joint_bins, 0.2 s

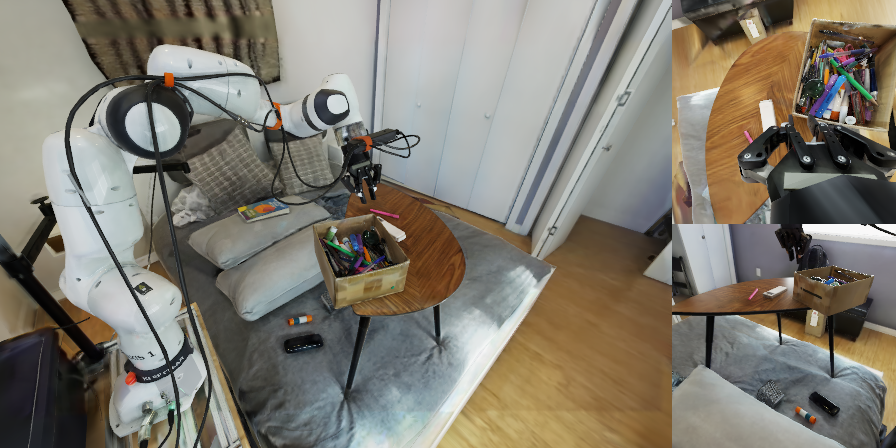R joints 31 14 -25 -96 -19 108 -68, 634 -4 159, 6 -42 -91, -99 11 -11, 27. Camera 135 -536 575, 47 66 -58, 81 -58 0

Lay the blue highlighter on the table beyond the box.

122 95 125 90 121 144 155 86
